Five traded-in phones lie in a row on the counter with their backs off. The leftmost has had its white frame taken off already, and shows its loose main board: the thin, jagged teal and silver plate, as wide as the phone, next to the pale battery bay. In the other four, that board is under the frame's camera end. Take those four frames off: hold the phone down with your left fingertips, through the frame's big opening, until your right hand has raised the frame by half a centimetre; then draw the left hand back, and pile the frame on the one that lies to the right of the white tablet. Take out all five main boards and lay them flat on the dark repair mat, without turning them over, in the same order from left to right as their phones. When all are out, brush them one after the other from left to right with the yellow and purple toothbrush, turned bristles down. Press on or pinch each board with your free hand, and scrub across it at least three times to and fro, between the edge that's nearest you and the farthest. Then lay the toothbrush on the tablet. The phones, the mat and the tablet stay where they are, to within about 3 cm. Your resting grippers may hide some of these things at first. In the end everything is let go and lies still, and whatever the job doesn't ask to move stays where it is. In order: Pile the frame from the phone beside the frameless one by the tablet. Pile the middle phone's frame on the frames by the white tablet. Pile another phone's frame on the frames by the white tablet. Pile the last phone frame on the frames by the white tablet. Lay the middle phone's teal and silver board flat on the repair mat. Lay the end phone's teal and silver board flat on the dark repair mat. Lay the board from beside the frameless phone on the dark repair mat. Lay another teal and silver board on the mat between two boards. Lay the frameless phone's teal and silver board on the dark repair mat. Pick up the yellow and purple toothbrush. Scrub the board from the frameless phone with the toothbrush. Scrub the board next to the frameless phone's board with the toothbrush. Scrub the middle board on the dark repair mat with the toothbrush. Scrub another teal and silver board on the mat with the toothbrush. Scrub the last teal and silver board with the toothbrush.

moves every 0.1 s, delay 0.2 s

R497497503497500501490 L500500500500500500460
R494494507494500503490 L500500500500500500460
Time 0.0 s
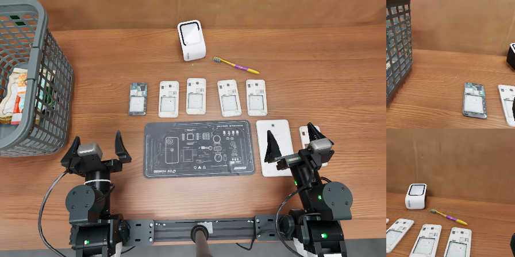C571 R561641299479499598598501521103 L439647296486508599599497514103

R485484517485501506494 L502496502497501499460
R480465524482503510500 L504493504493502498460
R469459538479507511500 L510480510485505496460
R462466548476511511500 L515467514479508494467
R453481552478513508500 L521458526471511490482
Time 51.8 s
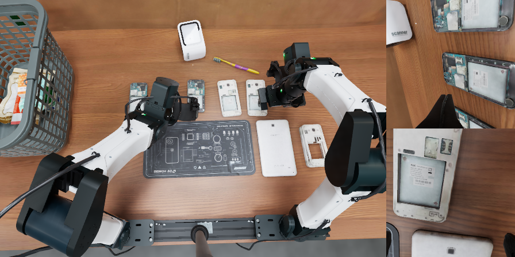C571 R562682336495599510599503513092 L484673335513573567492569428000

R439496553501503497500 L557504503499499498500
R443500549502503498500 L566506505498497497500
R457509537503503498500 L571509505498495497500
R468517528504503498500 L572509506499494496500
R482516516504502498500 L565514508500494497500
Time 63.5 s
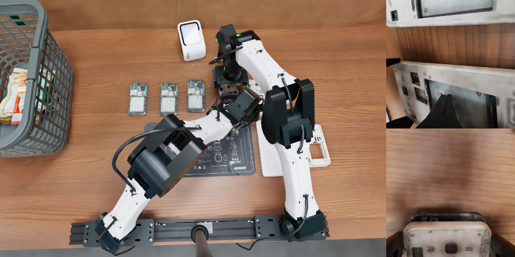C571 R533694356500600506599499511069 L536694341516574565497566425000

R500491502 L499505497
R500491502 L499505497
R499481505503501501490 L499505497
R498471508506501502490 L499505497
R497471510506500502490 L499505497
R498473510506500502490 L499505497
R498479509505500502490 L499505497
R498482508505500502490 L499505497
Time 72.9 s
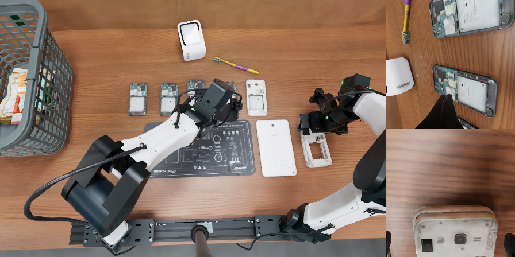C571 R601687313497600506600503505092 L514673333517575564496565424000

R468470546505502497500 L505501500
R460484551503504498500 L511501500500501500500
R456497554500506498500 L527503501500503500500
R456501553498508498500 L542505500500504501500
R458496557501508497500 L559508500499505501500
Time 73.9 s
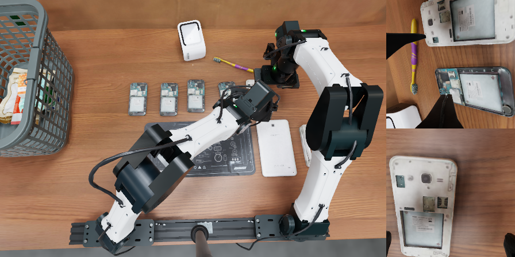C571 R563684351497600505600503502092 L547677336523575563487566426000

R497507515504504497500 L517522504
R502501514504502497500 L509516502
R505493512505501496500 L504508500
R506490511504500496500 L501504499
R506488510505500497500 L499503497
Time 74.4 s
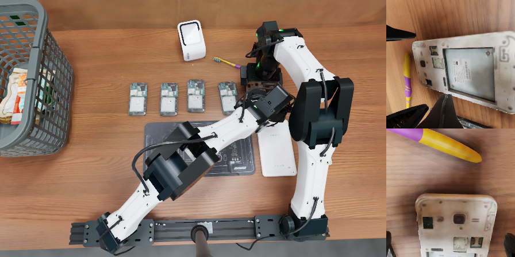C571 R557692354497600503600503498092 L556685339522574563487567426000

R506488510504500497500 L498504496
R506488509504500497500 L499505496
R507488509504499497500 L498505496
R507488509504499497500 L498505496
R507488508504499497500 L499505496
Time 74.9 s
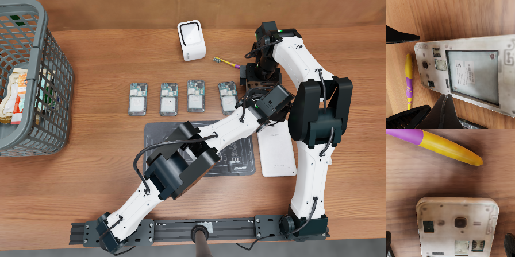C571 R557692355497600504600503497092 L556684339522574564488567427000

R507488509504499497500 L499505496
R507488508504499497500 L499505496
R507488508504499497500 L499505496
R507488508504499497500 L499505496
R507488508504499497500 L499504497
R507488508504499497500 L499502498
R506488508504499497500
R505489508503499498500
R503490507503499499500
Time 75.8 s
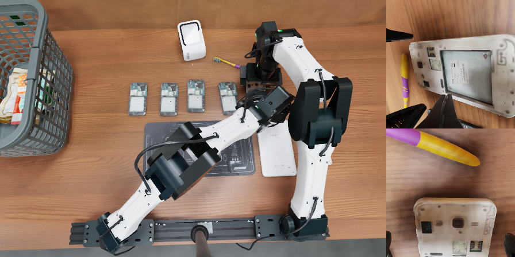C571 R558692355499600505600501497092 L556685338521575563487566426000

R503491505
R503494502
R503494502
R502494502
R502494502
R502494502
R503494502
R503494502
R502497502 L502503501
R503501502 L504506501
R503505502 L507511503
R503509500 L509515503
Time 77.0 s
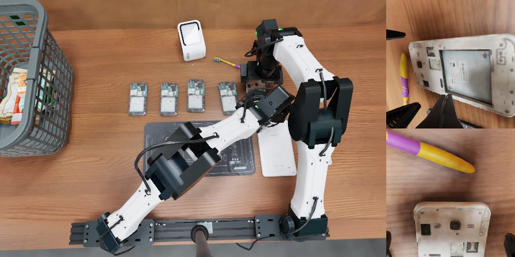C571 R558690357500600507600501498092 L556685338521575563487566426000

R503513497 L509517503
R504517494497499499500 L509516504500501500500
R504518492497499499500 L507514504
R504519492496499499500 L505513504
R504517491496499499500 L504510503
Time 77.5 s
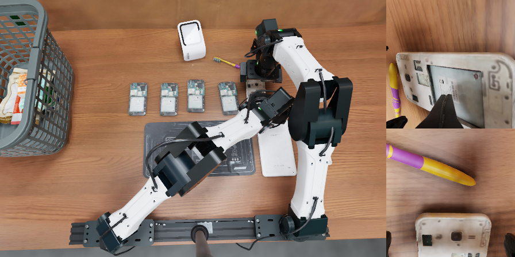C571 R558691359499599511600501498092 L559691339521576562486565425000

R503514492496500499500 L504509503
R503512492496500499500 L503507502
R503512492496500499500 L502506502
R503512492496499499500 L501507501
R503512492496499499500 L501507501
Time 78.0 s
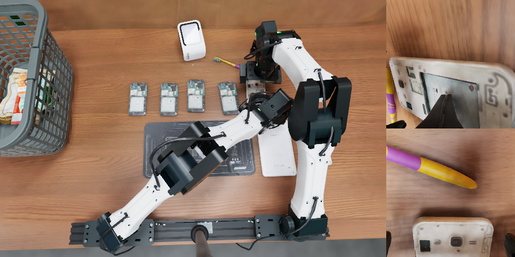C571 R558693359500599511600501498092 L559694340521575563487566426000

R503512492496499500500 L501507501
R503512492496500500500 L501507501
R503512492496500500500 L501506501
R503512492496500500500 L500507500
R503512492496500500500 L500506499
R503512492496500500500 L500506499
R503511493496500500500 L499506499
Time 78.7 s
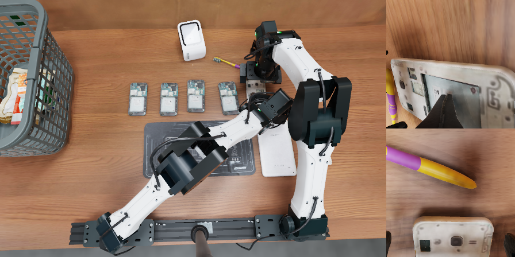C571 R558693359500599511600501498092 L560694340522574563488566426000

R502507495 L499507499
R502503497 L499506499
R502500498 L499507499
R502500498 L499507499
R502500498 L499506499
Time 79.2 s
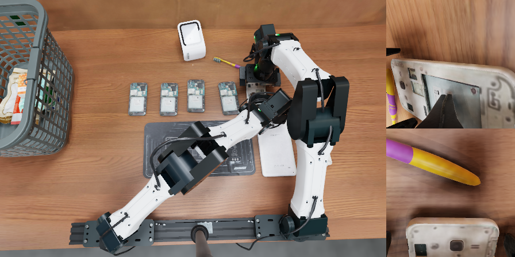C571 R558696358500600508600500498092 L560694340522574563488567426000

R502500498 L499506499
R502500498 L499506499
R502500498 L499506499
R502500498 L499507499
R502500498 L499506499
R502500498 L499506499
R502500498 L499506499
R502500498 L499506499
R502500498 L499506499
R504500499500500500470 L498509498
R506500499500500500470 L497512497
R505500498500500500484 L497512496
R503500498500500500493 L495512495498501502500
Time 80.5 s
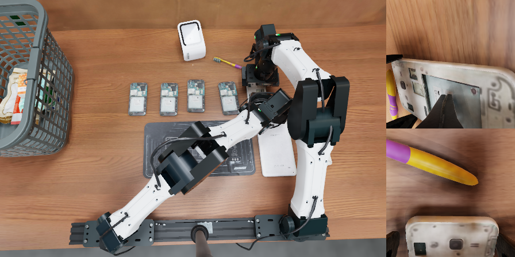C571 R559696358500600508600500498069 L561694341522573564488567427000

R503500498500500500493 L494512495497501503500
R503500498500500500493 L494513494497501503500
R504500498 L495512494497501503500
R504500498 L495512494497501503500
R503500498 L495512494497500502500
R503500498 L495512495497500502500
R503500498 L494512495497500503500
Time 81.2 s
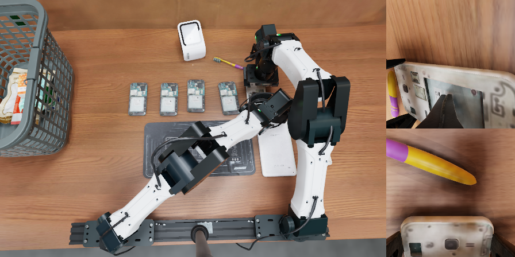C571 R559696357500600508600500499069 L561694341523573564488568427000

R504500498 L494512495497500503500
R503500498 L495512494497501502500
R503500499 L495512495497500502500
R503500498 L495512494497500503500
R503500498 L495512494497501503500
R504500498 L494512495497500502500
R504500498 L494512495497500502500
R504500498 L495512494497500503500
R503500498 L495512494497501503500
R503500498 L494512495497500502500
R504500499 L494512495497500502500
R504500498 L495512494497500503500
R504500499 L495512494497501503500
R504500498 L495512495497500502500
R503500499 L494512495497500502500
R504500499 L495512494497500502500
R503500499 L495512494497501503500
R502477507504501500490 L494512494497501503500
R501454515509501501490 L494512495497500502500
R501454516509501501490 L494512494497500503500
R499456518510501501490 L495512494497501502500
R499463514509500501490 L495512495497500502500
R499469512508500501490 L494512494497500503500
R498469512508500501490 L495512494497501503500
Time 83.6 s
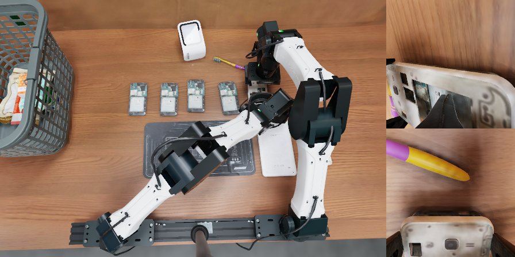C571 R560693357500600507600500499069 L561694341523573564488568427000

R498469512508500501490 L494512495497500502500
R499469512508500501490 L494512495497500502500
R499469513508500501490 L495512494497500503500
R498469513508500501490 L499490498499501501500
R498469514509500501490 L502467503500500499500
R498469514509500501490 L495456499
R499469513509500501490 L490444497503500496500
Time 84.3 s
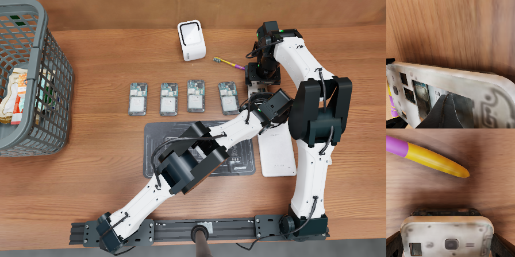C571 R560693357500600506600500499069 L560694340521575563487566426000

R498469513508500501490 L473435492503500495500
R498469512508500501490 L457428489503500495500
R502466512508500501490 L443438500497499494500
R505463512508500501490 L433454510490498495500
R515451508508500500490 L426477521478498496500
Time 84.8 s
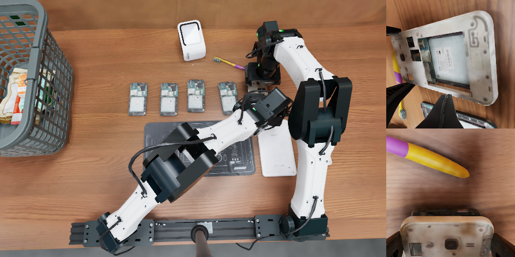C571 R560693357500600506600500499069 L549681335521577561486564424000

R523439506510500500490 L428492525470498495500
R535434491511499500490 L439491531467498491500
R544436476512498500490 L450489537468499487500
R548452455508496500490 L460499533472500487500
R548468447505495500490 L466505530477501487500
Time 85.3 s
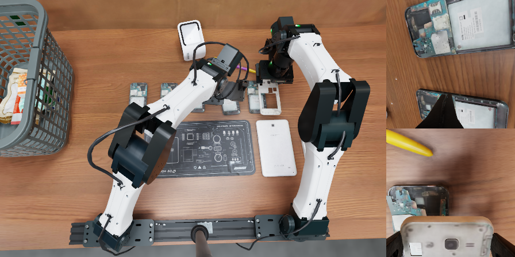C571 R571681350501600506600499498069 L515680347514596524494525403000

R546478441502494501490 L481509523487502489500
R545481441502493501490 L491512519495503490500
R542481446504493501490 L498506511499504493500
R540482450505492500490 L501500506500503495500
R531490462506492500490 L500493504501502496500
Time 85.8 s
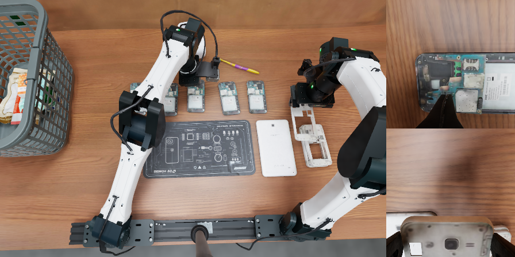C571 R593676323500600503600500498069 L503690357521598502497503400000

R524499471506492500490 L499489503501501496500
R512512485505493500490 L498488503501500497500
R504519494504495500490 L497488503501500497500
R499515501504496500490 L497489502
R498511502503498501490 L496490502
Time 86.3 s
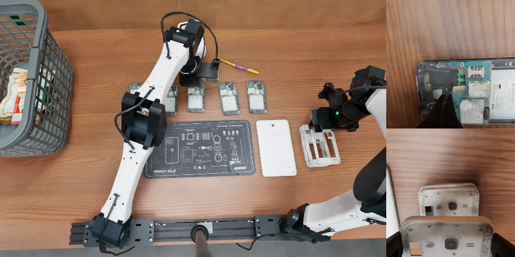C571 R603681310499600505600501504069 L504691357523597502495503400000

R499505502 L497491501
R499502502 L497491502
R499499503 L496491501
R499498503 L496490502
R499498503 L496490501
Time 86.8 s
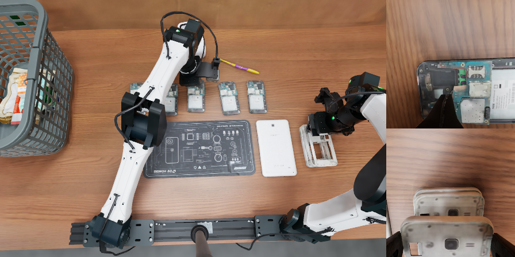C571 R603684310499600506600501506069 L504691357523597502495503400000

R499498503 L496490501
R499498503 L497491501
R499498503 L496491500
R499498503 L496491500
R499499502 L496491500
R499499501 L496491500
R500499501 L496490501
L496490501
R500498501 L497491501
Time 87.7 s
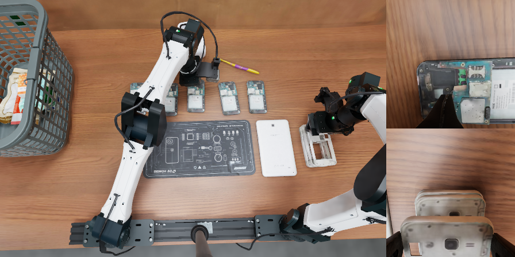C571 R603685310498600507600502506069 L504691357523597502495503400000

R500498501 L497490501
R500498501 L496491500
R500498501 L496491500
R500498501 L496491500
R500498501 L496491500
R500498501 L496491500
R500498501 L497491501
R500498501 L496491500
R500498501 L496491500
R500498501 L496491500
R500498501 L496491500
R501503502 L496491500500499498540
R501507504 L496491501500499498540
R500512503 L496491500500499498540
R498517500 L496490501500499498540
R497519498 L494494498500500500531
R497519496496500501490 L493498497500500501512
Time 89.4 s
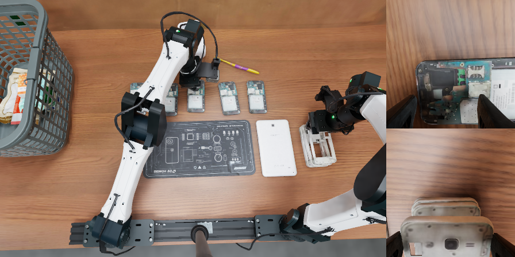C571 R604685313500599511600500506069 L504691357523597502495503400068

R497515496497500501490 L491502496
R497511497 L492496499502500502500
R497509497497500501490 L492499499
R497508497497500501490 L492503499
R497508497497500501490 L492503499
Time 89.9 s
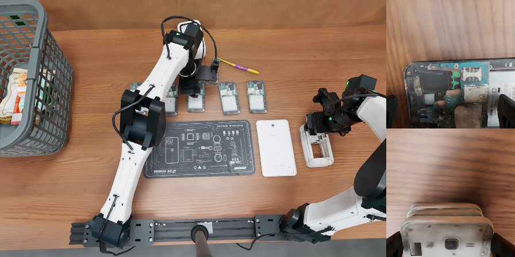C571 R604688313499599511600500506069 L504694356523597501495502400080

R497508497497500501490 L492503498
R497508497497500501490 L492503498
R497508497497500501490 L492503498
R498507498 L492503498
R499505498 L492503499
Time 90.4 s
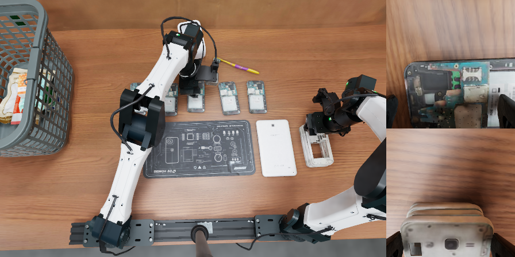C571 R603689312499600510600501506069 L504694356523597501495502400080

R499504498 L492503498
R499504498 L492503499
R499504498 L492503498
R499504498 L492503499
R499504498 L492503498
R499504498 L492503499
R499503498 L492503499
R499503498 L492503499
R499503499499500500524 L492503499500500502466
R499503498499500500524 L492503499500500502466
R499503498499500501516 L492502499500500502484
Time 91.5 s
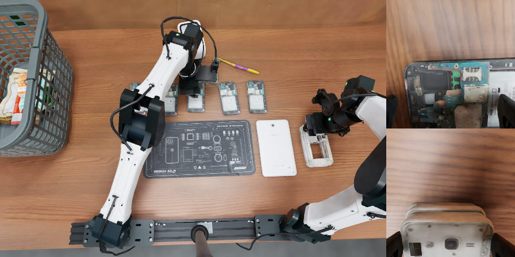C571 R604690312499600509600500506076 L504694356524597501495502400063

R500498501 L491502499500500503494
R501495504 L491502499500500503494
R501495504 L491502499500500503494
R501494504 L491502499500500503504
R501494504 L491502499
R501494504 L491502499
R501494504 L491502499
R501494504 L491502499
R501495504 L491502499
R501495504 L491502499
R501495504 L491502499
R501495504 L491502499
R501495504 L491502499
R501495504 L491502499
R501495504 L491503499
R501495504 L491502499
R501495504 L491502499
R502495504 L491502499
R502495504 L491502499
R502495504 L491502499
R502495504 L491502499
R502495504 L491502499
R502496503 L491502499
R501496502 L491502499
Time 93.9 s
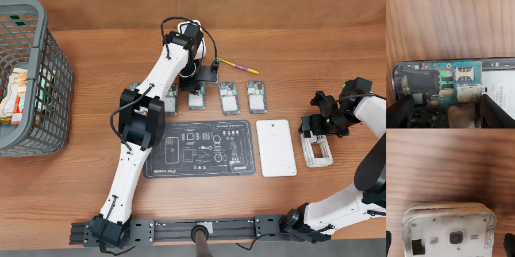C571 R603691311498600507600502506092 L504694356524597501495502400053

R501497502 L491502499
R501497502 L491503499
R501497501 L491502499
R501498501 L491502499
R500498501 L491502499
R503481507504500498500 L493482504504500502500
R506465513507500496500 L494461508507500500500
R505451514507500496500 L494446506508500500500
R502447509505499497500 L495432505509500499500
R490459509501492498500 L499432490509499498500
